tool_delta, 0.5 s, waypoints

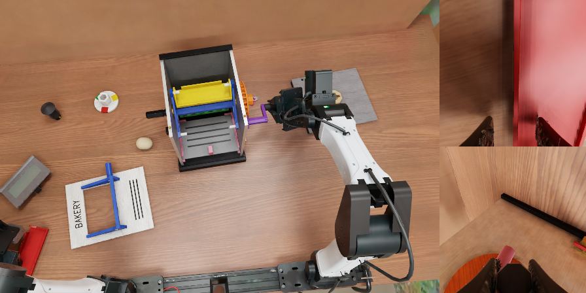R 137 800 404, -50 73 47, 13 59 -79, 18. L -570 926 -2, 1 100 -1, 98 -1 -20, 31. Camera 947, -1 94 34, 100 1 0

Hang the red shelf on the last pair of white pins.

R492496464503504499495 L500500500500500500501
